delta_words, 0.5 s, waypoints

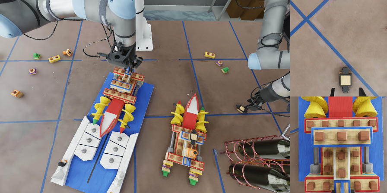R -55 536 399, 0 100 0, -96 0 30, 30. L 588 637 259, 0 100 0, -64 0 -77, 49. Camera 705, 4 91 42, 100 -5 0

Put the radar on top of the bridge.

R left 90 up 70 near 10 tipaway 0 open 19 L right 2 down 46 near 4 tipaway 0 open 1
